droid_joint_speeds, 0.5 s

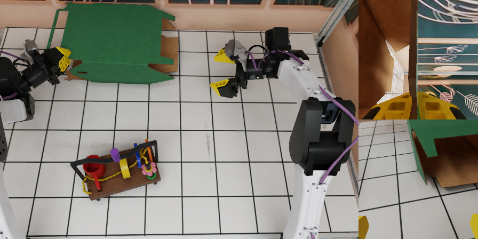R joints 2 135 108 -40 -66 -63, 512 -161 125, 18 91 -38, 98 -20 -1, 92. L joints 11 138 79 59 56 -91, 573 273 123, 70 -72 0, 0 0 100, 3. Camera 1 -4 859, 44 -5 -90, -3 -100 5

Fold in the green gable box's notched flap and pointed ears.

[0.00, 0.00, 0.00, 0.00, 0.00, 0.00, 0.00, -0.01, 0.07, 0.14, -0.07, -0.01, 0.00, 1.00]
